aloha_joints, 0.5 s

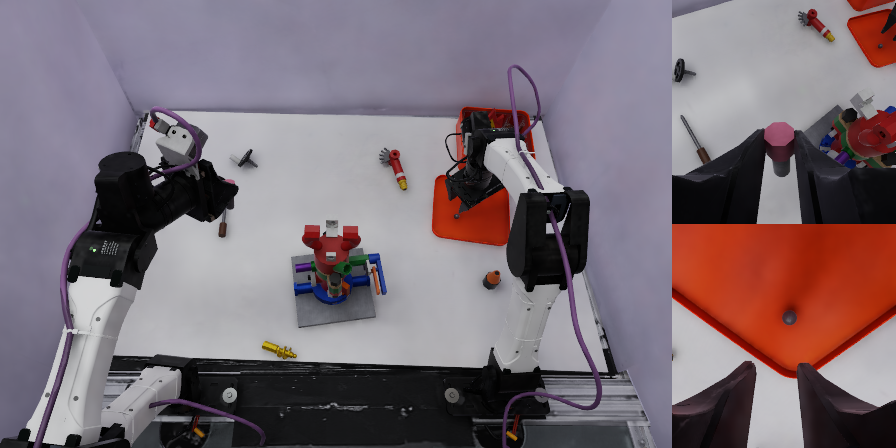R joints 3 117 94 -55 11 62, 423 -280 76, 22 -18 -96, -85 -52 -10, 29. L joints -6 55 65 -31 27 -1, 284 196 337, 78 -54 -31, -52 -84 16, 20. Camera -166 15 965, 51 0 -86, 0 -100 0
[-0.109, 0.957, 1.142, -0.537, 0.469, -0.014, 0.22, 0.056, 2.049, 1.632, -0.954, 0.193, 1.085, 0.33]

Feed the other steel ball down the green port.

[-0.109, 0.957, 1.142, -0.537, 0.469, -0.014, 0.00, 0.036, 2.130, 1.713, -1.029, 0.228, 1.071, 0.35]
